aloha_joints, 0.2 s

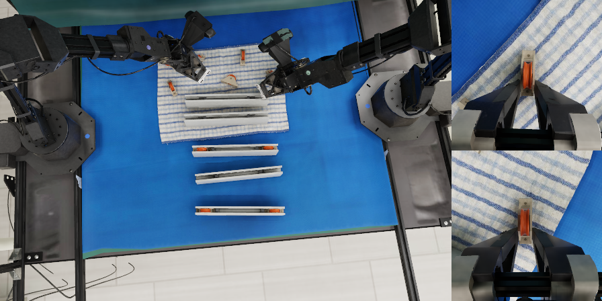R joints -7 7 44 -39 33 90, 114 -150 18, 37 17 -91, 41 -91 0, 13. L joints 22 16 29 18 24 -34, 190 79 19, 27 -29 -92, -75 -66 -1, 13. Camera -284 25 959, 21 -1 -98, -10 -100 -1
[0.392, 0.283, 0.499, 0.318, 0.421, -0.597, 0.22, -0.119, 0.117, 0.762, -0.684, 0.571, 1.576, 0.22]

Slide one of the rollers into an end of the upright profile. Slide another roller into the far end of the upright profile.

[0.367, 0.196, 0.517, 0.281, 0.483, -0.556, 0.00, -0.094, 0.037, 0.758, -0.619, 0.634, 1.499, 0.00]
